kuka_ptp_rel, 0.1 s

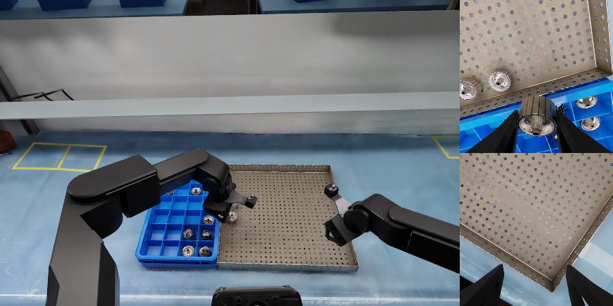R joints -67 61 84 -114 -77 -23 61, 414 -254 140, 29 16 -94, 50 -86 1, 60. L joints 81 -17 -96 64 65 -60 -61, 490 57 118, -3 -9 -100, -94 34 0, 35. Camera -20 20 843, 73 2 -68, 0 -100 -3

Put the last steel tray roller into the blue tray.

R: GRIP(60.3)
L: PTP_REL {A1 -0.35, A2 -1.98, A3 0.82, A4 -1.68, A5 -0.05, A6 -0.07, A7 -0.60}
L: GRIP(0.0)
